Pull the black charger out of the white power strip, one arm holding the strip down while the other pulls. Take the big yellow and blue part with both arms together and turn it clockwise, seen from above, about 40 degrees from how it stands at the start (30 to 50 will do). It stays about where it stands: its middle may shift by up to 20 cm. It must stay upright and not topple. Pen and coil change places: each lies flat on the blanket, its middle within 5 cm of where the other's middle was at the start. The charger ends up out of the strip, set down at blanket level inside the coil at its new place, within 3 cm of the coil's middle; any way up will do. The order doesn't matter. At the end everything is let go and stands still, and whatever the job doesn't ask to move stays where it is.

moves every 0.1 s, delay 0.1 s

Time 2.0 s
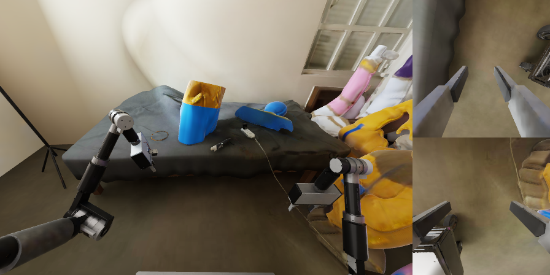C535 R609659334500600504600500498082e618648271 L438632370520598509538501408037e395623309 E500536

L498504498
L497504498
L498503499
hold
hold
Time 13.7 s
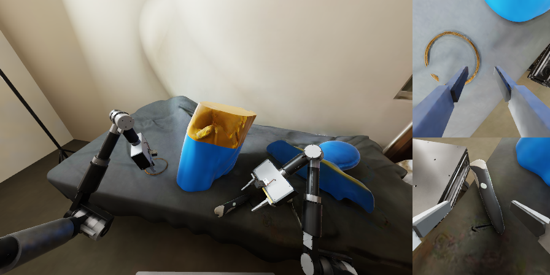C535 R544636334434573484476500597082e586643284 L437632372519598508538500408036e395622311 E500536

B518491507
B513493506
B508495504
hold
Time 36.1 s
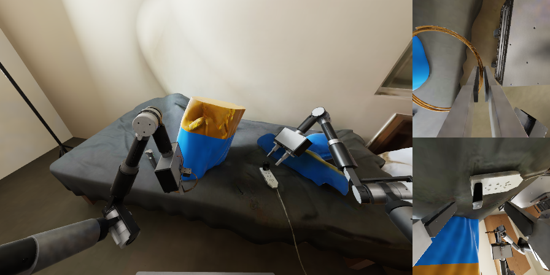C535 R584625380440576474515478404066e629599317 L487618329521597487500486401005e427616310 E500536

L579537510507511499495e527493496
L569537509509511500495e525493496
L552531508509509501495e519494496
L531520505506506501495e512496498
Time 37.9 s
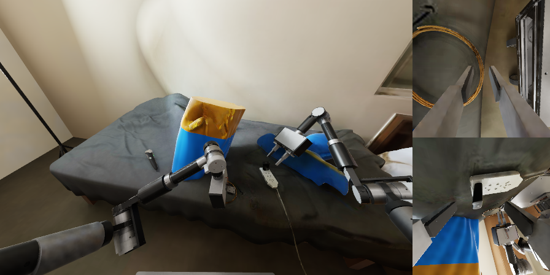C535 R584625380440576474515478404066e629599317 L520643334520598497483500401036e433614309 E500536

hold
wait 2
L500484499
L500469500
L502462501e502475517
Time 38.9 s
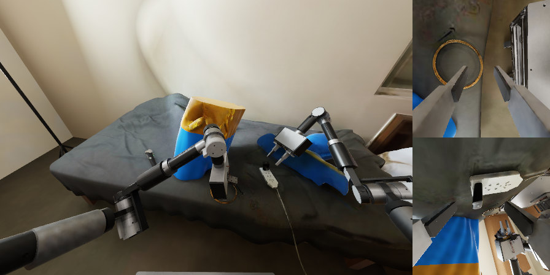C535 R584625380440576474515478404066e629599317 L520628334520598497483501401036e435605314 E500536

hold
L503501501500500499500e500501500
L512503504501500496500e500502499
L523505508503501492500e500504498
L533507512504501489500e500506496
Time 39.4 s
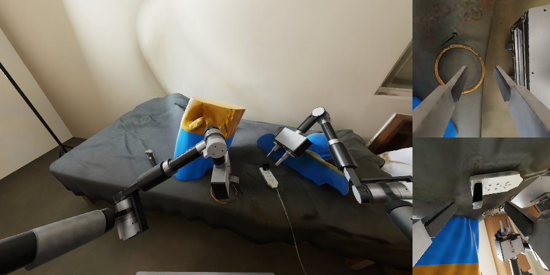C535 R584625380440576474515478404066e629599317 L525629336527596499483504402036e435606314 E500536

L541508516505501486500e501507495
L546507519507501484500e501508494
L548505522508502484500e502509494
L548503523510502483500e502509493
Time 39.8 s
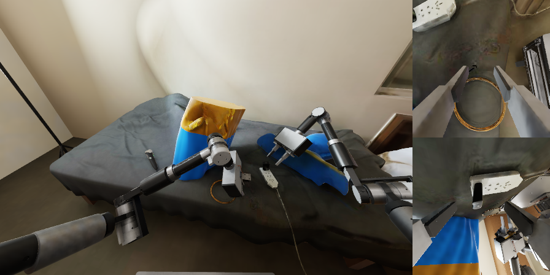C535 R584625380440576474515478404066e629599317 L545631344548587507483518403036e435609312 E500536

L547500524511502483500e501510493
L542498523512503484500e501509493
L538495521512503484500e501509493
L533494517512503486500e501508493
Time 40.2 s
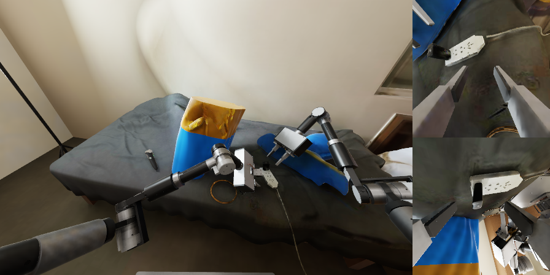C535 R584625380440576474515478404066e629599317 L566628355572567521488541410036e436613309 E500536

L527493515511502488500e502507494
L521493511509502491500e502505495
L515495508507501493500e501504497
L509497504504501496500e500502498
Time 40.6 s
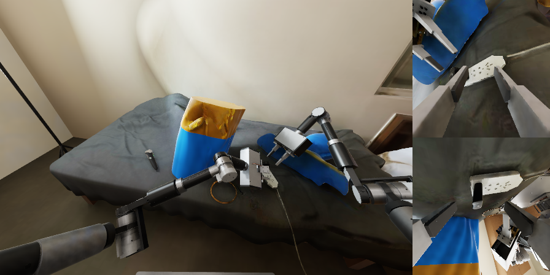C535 R584625380440576474515478404066e629599317 L574625360580554527492553416036e436615307 E500536

L502500501e500501499
hold
hold
hold
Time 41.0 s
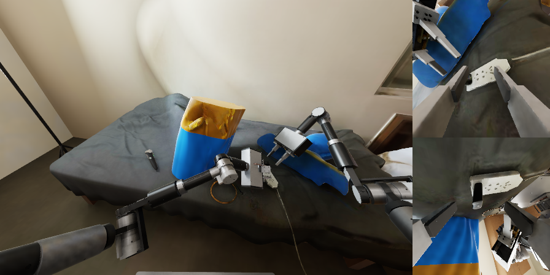C535 R584625380440576474515478404066e629599317 L574625360580554527491554416036e437615307 E500536

hold
R497504500500500501482 L503505502500500500471
R493509499500500501482 L506509503500499500471
R492511499500500500494 L506511504500499500492
R492510499 L507511504
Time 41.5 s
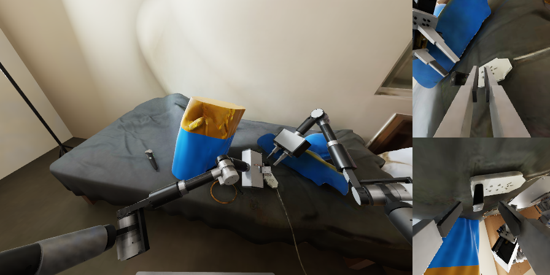C535 R582627380440576474515479403049e628600317 L576628361580553527492554416006e438615306 E500536

R492510498 L506511504
R492510498e489509498 L506510504
R492511498e488509498 L506511504e508502494
R490510499 L506511504e506500497
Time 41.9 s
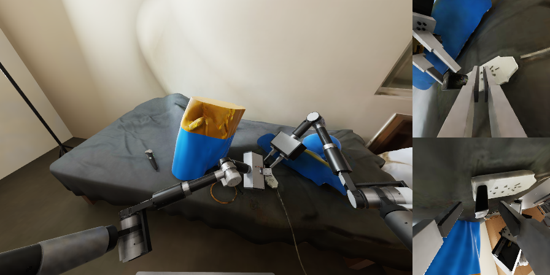C535 R578632380440576474515479403049e626604316 L579633363580554527492554417005e440615305 E500536

R493508498 L504508502
R495505498 L501507500
R496505498 L500505500
R496505498 L500505500
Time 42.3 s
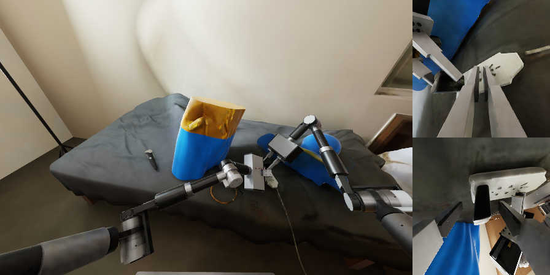C535 R576634379440576474515479403049e624606315 L580635364580553527492554416005e441615304 E500536

R498503499499500500460 L500503500
R499501500500500500460e494502500
R500500500500500500476e495502500
R499500500500500501482
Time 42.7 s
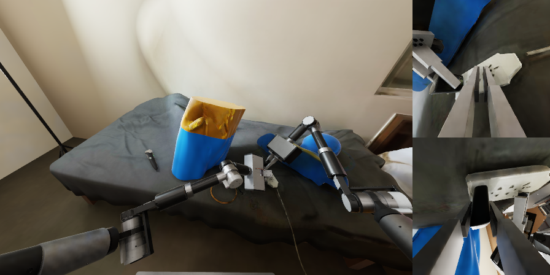C535 R576635379440576474515478404018e623607315 L580635364580553528493555416004e441615304 E500536

R500500500500500500482
R500500500500500500482
R500494500
R500488500
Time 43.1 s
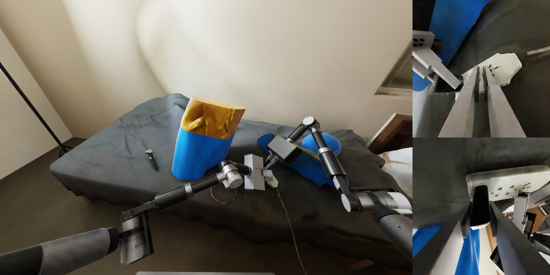C535 R576635379440576474515478404018e623607315 L580635364580553528493555416004e441615304 E500536

R500490501
R500490501
R500488500
R500490500
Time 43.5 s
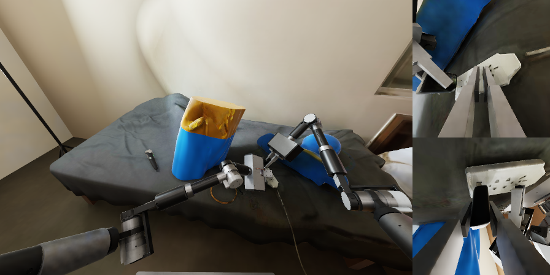C535 R576630379440576474515478404018e623604316 L580635364580553527493554416004e441615304 E500536

R510489505 L500493500
R520485509e501483508 L500486500
R525482511e502479510 L497482494500500500540
R524481511 L495481488501500499540
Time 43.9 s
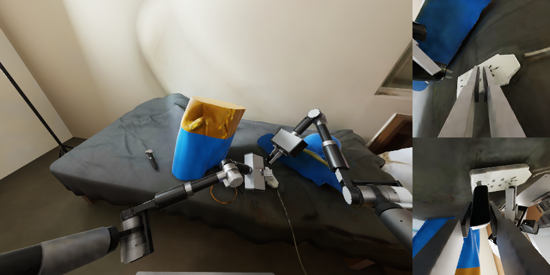C535 R582625382440576474515478404018e623600318 L579632362580554527492554416028e441615305 E500536

R514488507 L497489491501500499540
R501494503 L499497497500500500538
L500500500500500500520
L500499500
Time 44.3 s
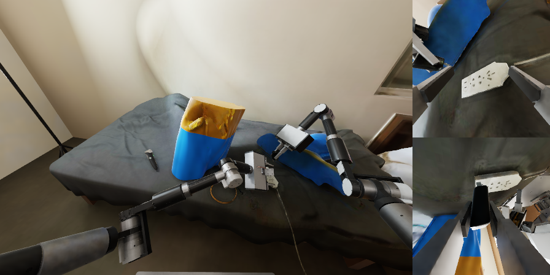C535 R586622384440576474514479403018e622596321 L578629360580553527493555417082e440616305 E500536

hold
hold
L494489486
L488479473
L486475467500501500500
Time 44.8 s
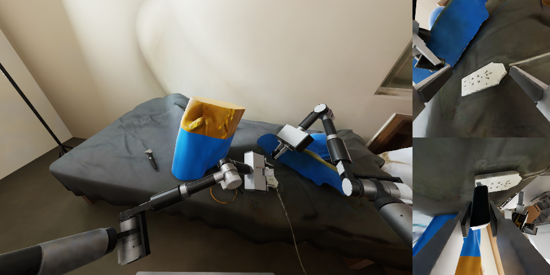C535 R586621384440576474515479403018e622596321 L576624355580553528493555417082e438617304 E500536

L486476466
L492486481e499507494
L498497495e502504495
hold
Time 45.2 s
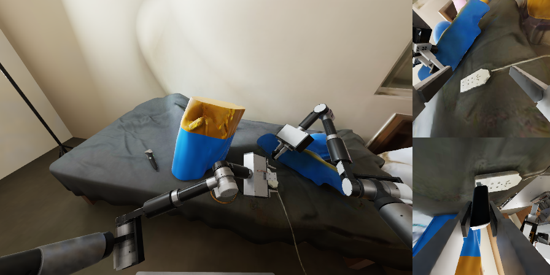C535 R586621384440576474515479403018e622596321 L572619346580553527492554417082e436620303 E500536

hold
hold
L498500501501500501500e501500500
L493501503504500504500e501501499
L485502506509501508500e501502498
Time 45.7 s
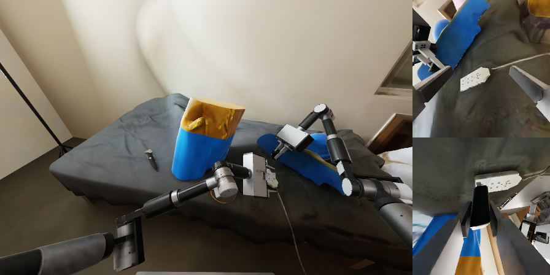C535 R586621384440576474515479403018e622596321 L571620347579555528490556418082e436621302 E500536

L477503509513501512500e500504496
L469502512516501515500e499505495
L460501514519501518500e498506494
L452499517519501520500e498507494
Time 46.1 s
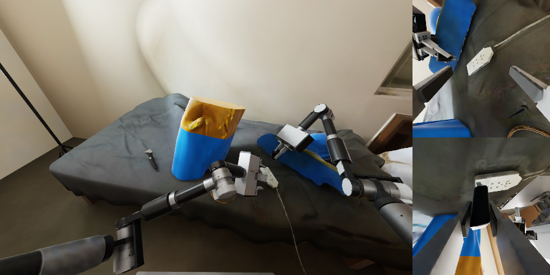C535 R586621384440576474515479403018e622596321 L557620352566563542475571434082e436623300 E500536

L444496518519500523500e499507493
L436493517518498525500e499508492
L430490514516497525500e499508492
L424488510513496525500e498509492
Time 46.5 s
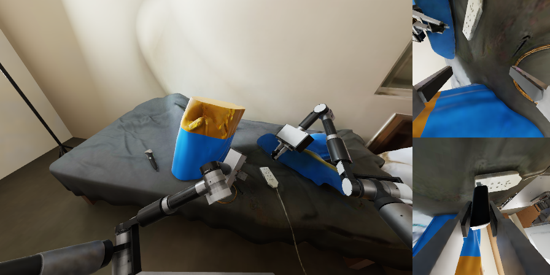C535 R586621384440576474515479403018e622596321 L530618360539568561448572453082e436626297 E500536

L420489504510494526500e498508492
L420489497506493525500e499507492
L422490490503493522500e499507492
L425491484500492520500e499507492
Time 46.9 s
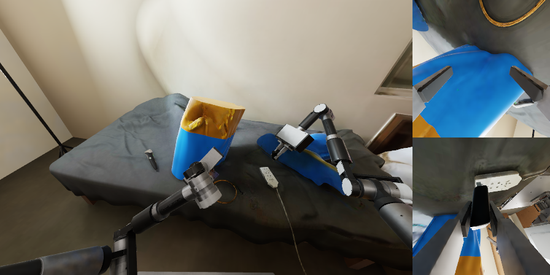C535 R586621384440576474515479403018e622596321 L495613360506570571429553454082e435629294 E500536

L431494479497492518500e500506492
L440496477495493515500e500505493
L450499476495494511500e499505494
L461500478495495508500e499504495
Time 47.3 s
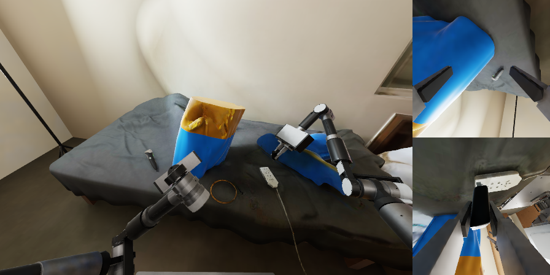C535 R586621384440576474515479403018e622596321 L468611350482572566424533443082e435631292 E500536

L473501483496496506500e500503497
L485500490498498503500e500501498
L495500496e500500499
hold
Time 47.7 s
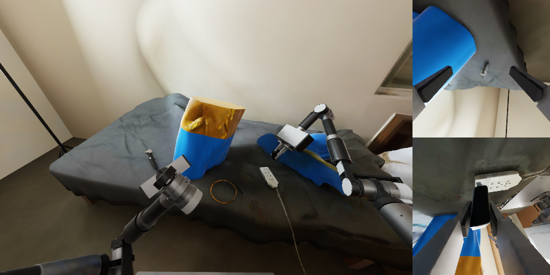C535 R586621384440576474515479403018e622596321 L460611346475574563425526440081e434632291 E500536

hold
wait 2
L497504503500499503500e498500501
L491512512502496511500e489503502
L484520522504494520500e480504504
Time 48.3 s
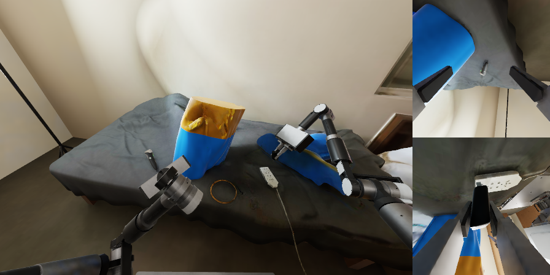C535 R586621384440576474515479403018e622596321 L458615349465569563424519437081e431633291 E500536

L479524526504494525500e476505504
L479523523504495524500e477504504
L485515516503497516500e483503503
L493506506501499506500e493501501
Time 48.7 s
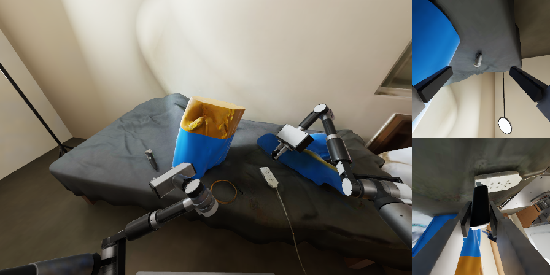C535 R586621384440576474515479403018e622596321 L451623357444554563426501433082e425635292 E500536

L498501501
hold
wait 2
R499501501502499500490e501502499
R495503506509496501490e502506497
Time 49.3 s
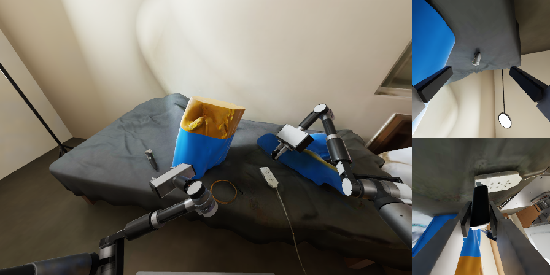C535 R586621384440576474516480403018e622597320 L450623357444553563426501433082e423635292 E500536

R489506511517491501490e504512494
R480508513524486502490e505517491
R471508511529482502490e507521488
R460509504531477503490e508524485
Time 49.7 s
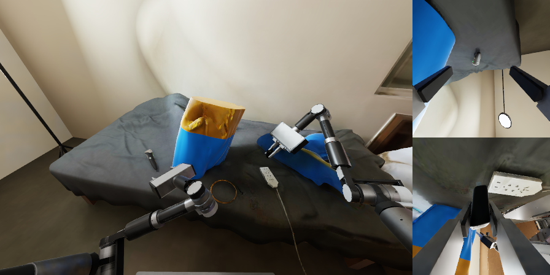C535 R574624389440580492539520410018e624604316 L450623357444553563426501433081e423635292 E500536

R448509494532472504490e509524483
R438510480532469506490e510525481
R431511464530467507490e510525480
R429511450526467508490e510523480
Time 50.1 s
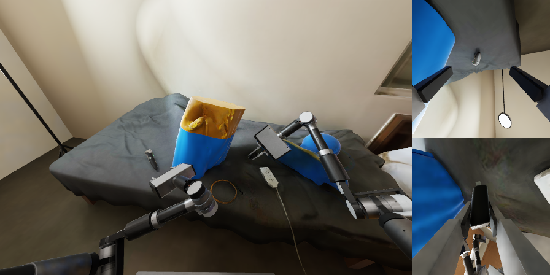C535 R551626382434575500565557449018e627612310 L450623357444553563426501433081e423635292 E500536

R432511440521469510490e509520481
R441510435517472510490e509518482
R453508438512477509490e508514484
R466506449508483508490e506510488
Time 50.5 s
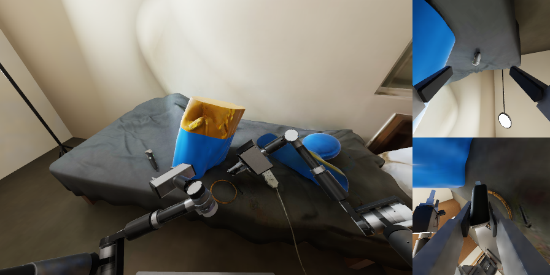C535 R523629354424565489565576498018e631620303 L450623357444553563426501433081e423635292 E500536

R481504469504490505490e504506492
R494502488501496501490e501502497
R499500498
hold
